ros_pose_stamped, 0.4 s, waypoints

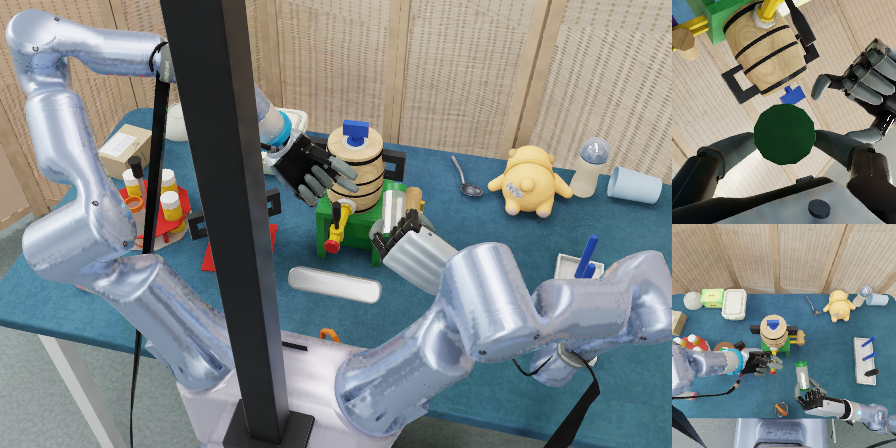R 281 -87 295, 87 48 -13, -36 79 50, 37, tips 3 70 132, 5 129 139, -7 87 84, -25 86 81, -44 91 80. L 334 -7 324, -18 -97 -14, 46 5 -89, 49, tips -1 59 137, 1 129 145, 11 83 87, 29 84 82, 48 90 80. Camera -438 -171 1050, 67 17 -72, 24 -97 0
right_pose: {position: {x: 0.2810, y: -0.0871, z: 0.2949}, orientation: {x: 0.009, y: 0.752, z: 0.325, w: 0.574}}
right_gripper: {position: 0.0366}
right_thumb: {thumb_x: 0.0029, thumb_y: 0.0703, thumb_z: 0.1320}
right_index: {index_x: 0.0051, index_y: 0.1292, index_z: 0.1394}
right_middle: {middle_x: -0.0069, middle_y: 0.0868, middle_z: 0.0837}
right_ring: {ring_x: -0.0251, ring_y: 0.0863, ring_z: 0.0808}
right_little: {little_x: -0.0443, little_y: 0.0910, little_z: 0.0801}
left_pose: {position: {x: 0.3341, y: -0.0073, z: 0.3240}, orientation: {x: 0.237, y: 0.718, z: -0.648, w: 0.092}}
left_gripper: {position: 0.0487}
left_thumb: {thumb_x: -0.0005, thumb_y: 0.0589, thumb_z: 0.1373}
left_index: {index_x: 0.0006, index_y: 0.1291, index_z: 0.1454}
left_middle: {middle_x: 0.0111, middle_y: 0.0826, middle_z: 0.0869}
left_ring: {ring_x: 0.0290, ring_y: 0.0836, ring_z: 0.0823}
left_little: {little_x: 0.0478, little_y: 0.0895, little_z: 0.0800}

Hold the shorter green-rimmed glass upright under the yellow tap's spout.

right_pose: {position: {x: 0.2810, y: -0.0871, z: 0.2949}, orientation: {x: 0.009, y: 0.751, z: 0.324, w: 0.575}}
right_gripper: {position: 0.0240}
right_thumb: {thumb_x: 0.0030, thumb_y: 0.0702, thumb_z: 0.1320}
right_index: {index_x: 0.0051, index_y: 0.1290, index_z: 0.1393}
left_pose: {position: {x: 0.3245, y: -0.0346, z: 0.3225}, orientation: {x: 0.221, y: 0.739, z: -0.633, w: 0.064}}
left_gripper: {position: 0.0560}
